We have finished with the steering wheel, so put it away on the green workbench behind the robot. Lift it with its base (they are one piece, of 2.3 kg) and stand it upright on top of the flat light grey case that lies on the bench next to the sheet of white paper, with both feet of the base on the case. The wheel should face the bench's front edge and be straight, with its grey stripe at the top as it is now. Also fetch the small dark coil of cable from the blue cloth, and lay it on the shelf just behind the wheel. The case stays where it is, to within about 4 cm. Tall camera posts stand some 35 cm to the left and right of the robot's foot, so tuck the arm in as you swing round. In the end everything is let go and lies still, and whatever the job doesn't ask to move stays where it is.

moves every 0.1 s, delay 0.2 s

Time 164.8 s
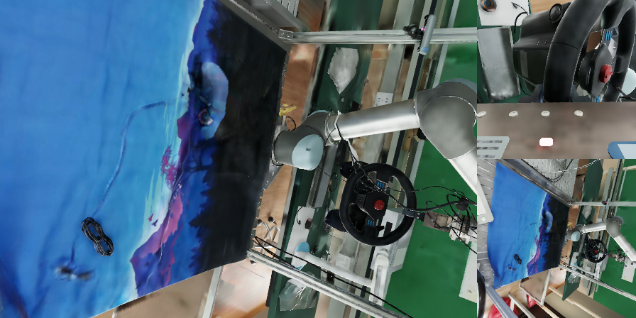C644 R779540117500600500590500456031

R517509496
R519510496
R520510496
R521511496
R522511496
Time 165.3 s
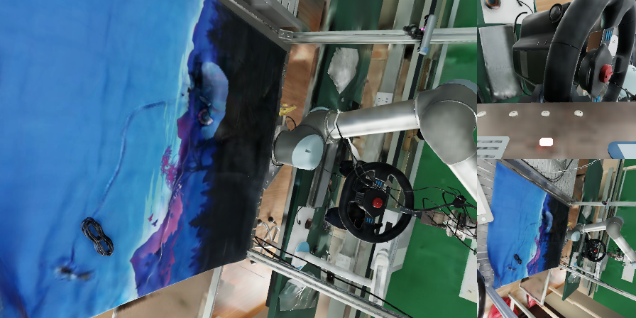C644 R786543116500600500590500457031

R522511496
R517509497
R517509497
R517509497
R519510496
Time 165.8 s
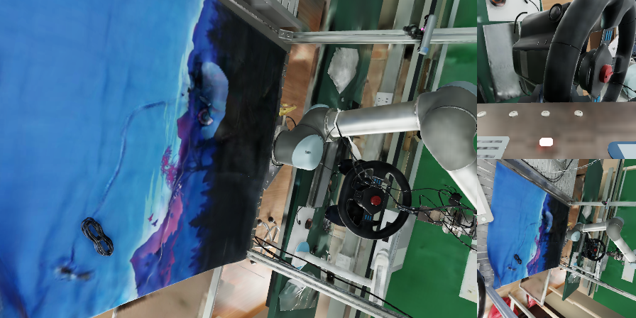C644 R792545115500600500590500457031

R520510496
R521511496500499501490
R522511496
R522511496
R517509496
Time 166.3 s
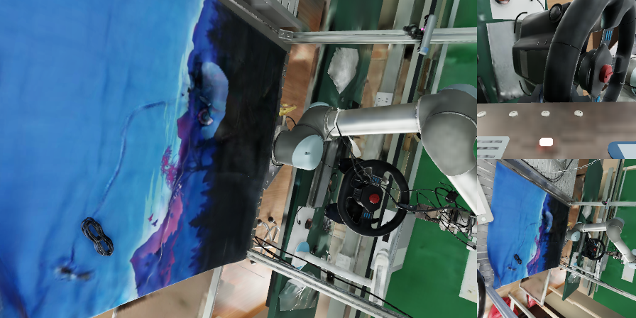C644 R798548113500600500590500457031

R517509496
R517509496
R519509496
R520510496
R521510496
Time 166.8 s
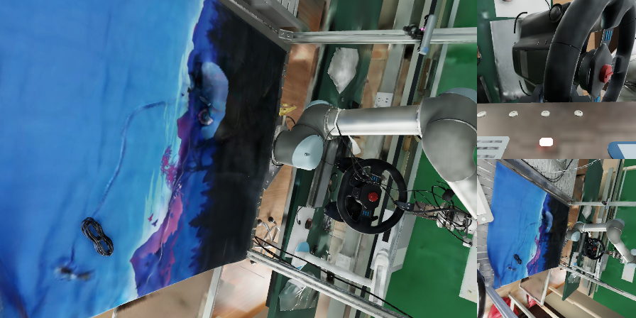C644 R804551112500600500591500458031

R521511496
R522511496
R517509497
R517509497
R517509497
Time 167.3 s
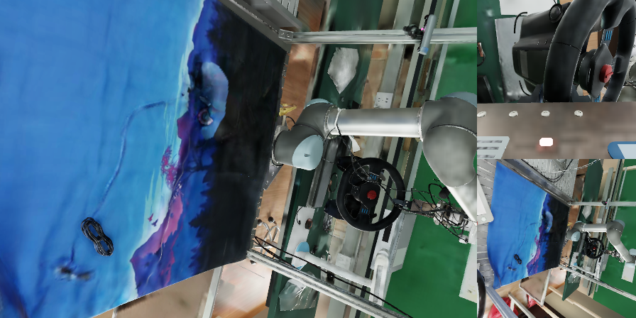C644 R810554111500600500591500458031

R519510496500499500490
R520510496
R521511496
R521511496
R522511496
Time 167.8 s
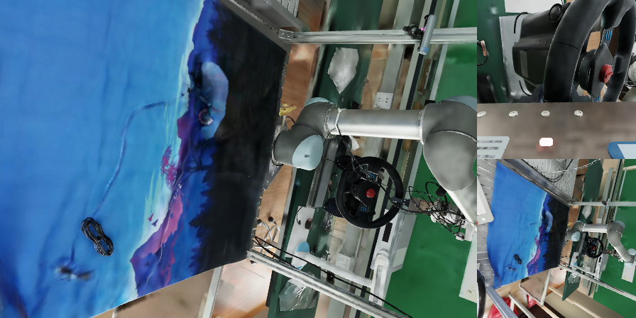C644 R815556110500600500591500458031

R517509497
R518509497
R518508496
R519509496
R521509496500499500490
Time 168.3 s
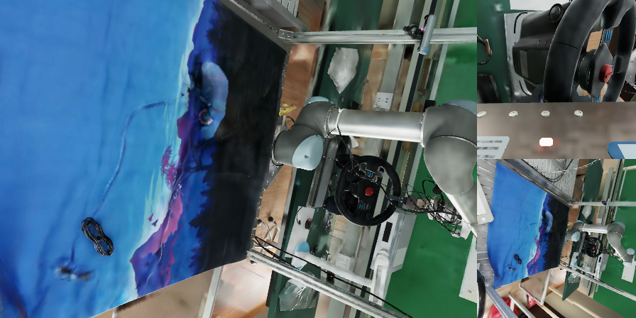C644 R822560109500600500591500459031

R521509496
R522509496
R522509495
R518507496
R518507496
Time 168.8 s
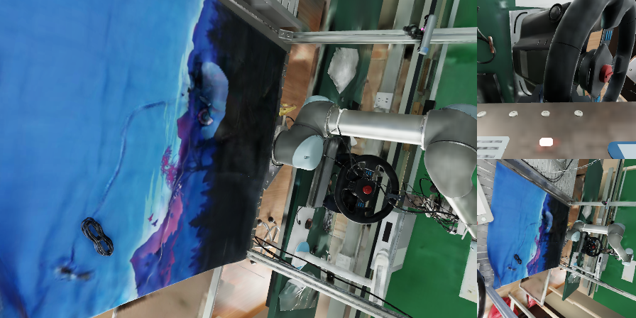C644 R827562108499600500591501459031

R518508496499499500490
R519508496
R520509496
R521509496
R522509496500499500490
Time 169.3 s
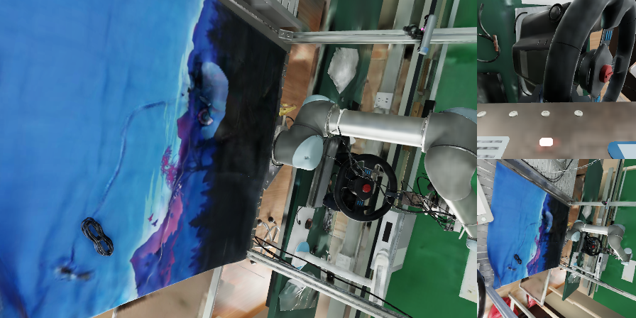C644 R833565107499600500592501460031

R522509496
R518507496
R518508496500498500490
R518508497
R519509497500497500490
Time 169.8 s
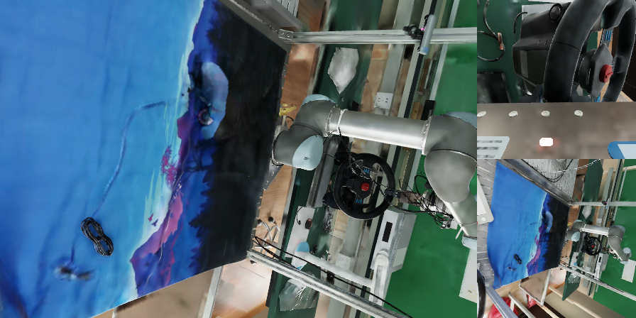C644 R840568105499600500592501461031

R520509497
R520509497
R520509496500497499490
R519509497
R517508497
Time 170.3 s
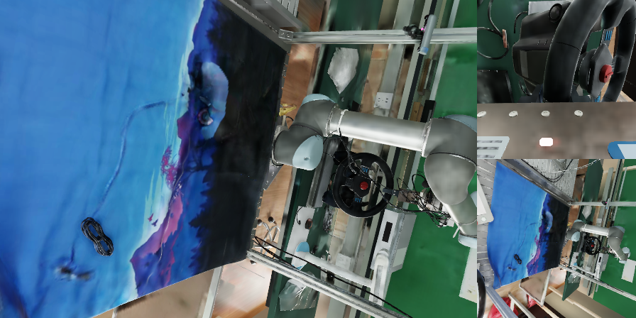C644 R845571105499600500593501463031

R513506498
R512506498499498500490
R510505498
R510506498
R509506498500498500490
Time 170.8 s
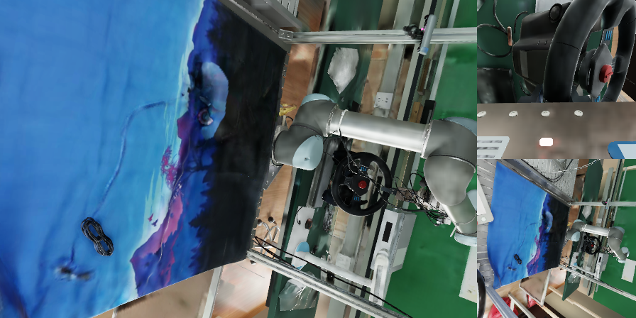C644 R850574104500600500594500465031

R508506498
R507505498
R507504499
R507504499500498500490
R505503499
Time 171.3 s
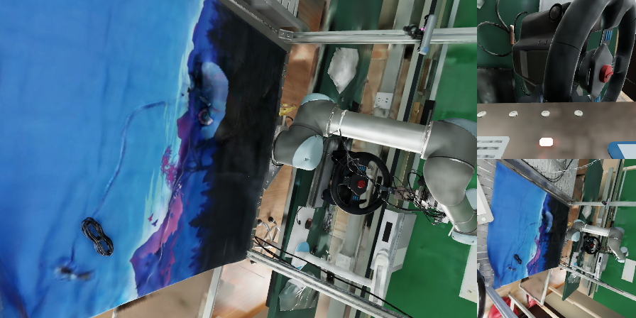C644 R853576103499600500594501466031

R504503499
R502503499
R502503499
R501504500
R500504500
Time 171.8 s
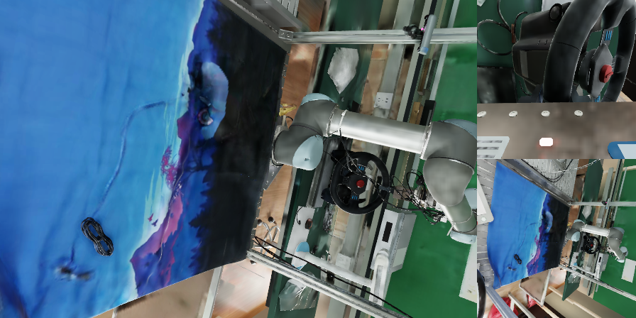C644 R855577103499600500595501468031

R500505500
R500504500
R500504500
R500504500
R500504500
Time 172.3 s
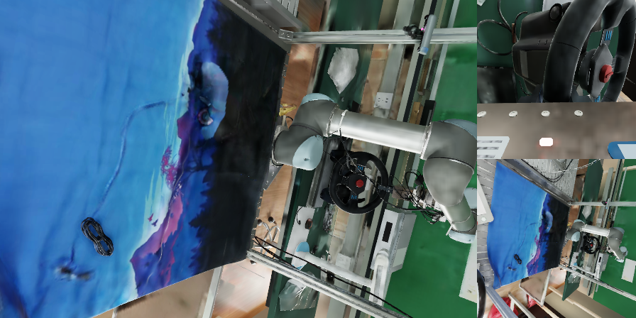C644 R855578103500600500595501468031

R499504500
R499504500
R499504500
R499504500
R499503500
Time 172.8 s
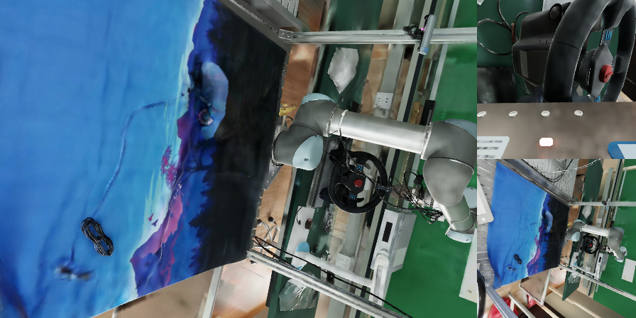C644 R855579103499600500595501468031

hold
hold
hold
hold
hold
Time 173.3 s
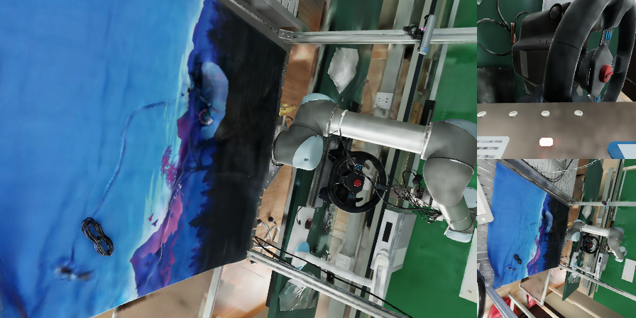C644 R855581103499600501595501468031

hold
R500500500
R500501500
R500503500
R500503500
R500503500
R500503500
R500504500
R500503500
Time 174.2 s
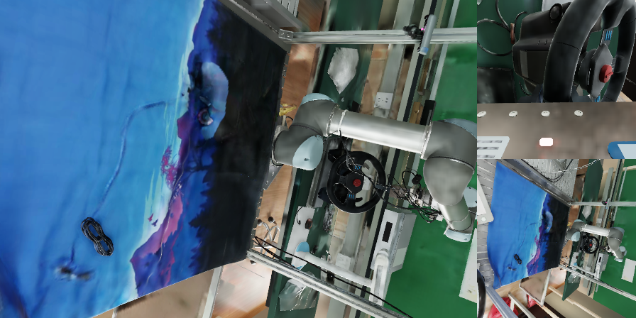C644 R855581103499600500595501468031

R500500500
hold
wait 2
R500500500500500500536
R500500500500500500536
R500501500500500500532
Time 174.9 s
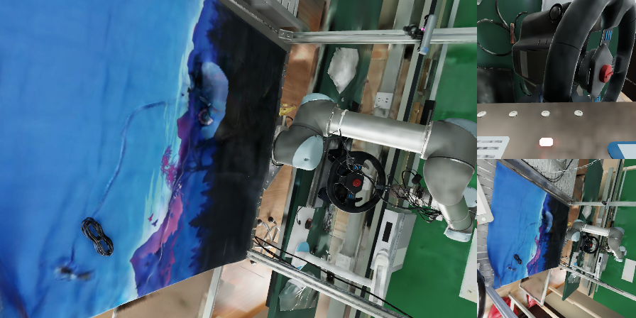C644 R855581103500600500595500468032

R500502500500500500513
R500502500
R500502500
R499502501
hold
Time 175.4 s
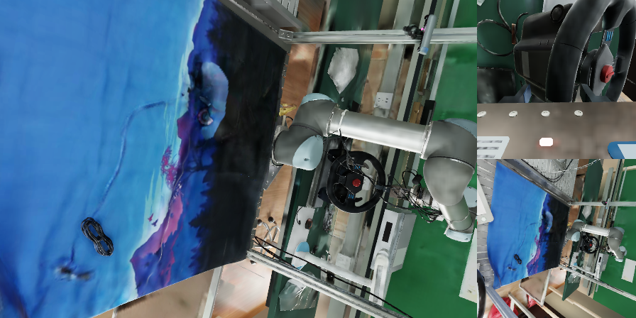C644 R855581103500600500595500468066

R499496500
R500490500
R500476500
R501462500
R486449502500499500500
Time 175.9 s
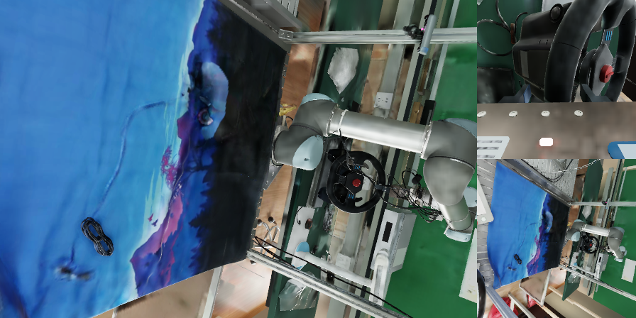C644 R855580103500600500595500468066

R471440505500498500500
R452439509500496500500
R436439512500495500500
R447454510500496500500
R441456512500496500500
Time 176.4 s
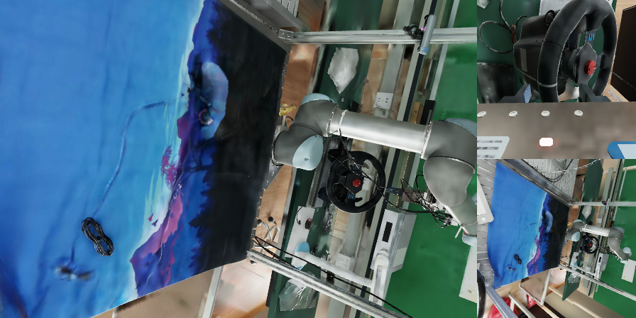C644 R851568104500600500595500469066

R437457512500496500500
R429453514500495500500
R423450515500494500500
R439461512500496500500
R438460513500495500500
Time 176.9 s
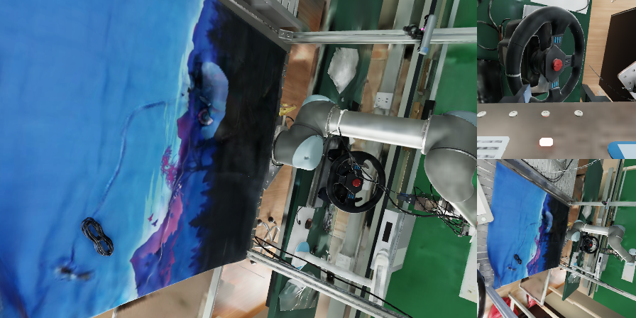C644 R832554107500600500596500474066

R436459514500495500500
R429454515500495500500
R423450516500494500500
R439461513500496500500
R438460514500496499500
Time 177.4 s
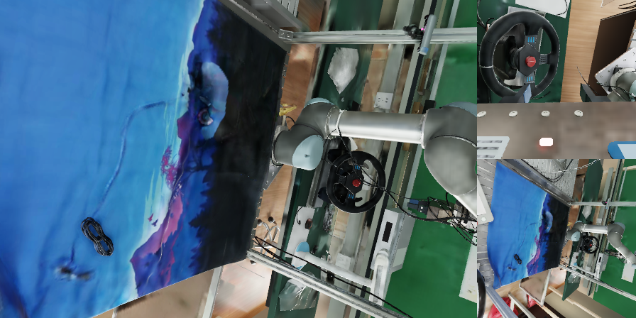C644 R810539112499600500598501480066

R435459515500495499500
R429455516500495499500
R423451517500494500500
R440461514500496500500
R438460515500495500500
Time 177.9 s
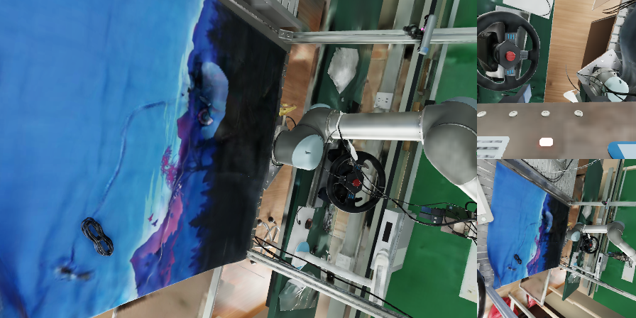C644 R790527116500600500599500485066

R436459515500495500500
R437460514500495500500
R439461514500496500500
R450472512500496500500
R460481510
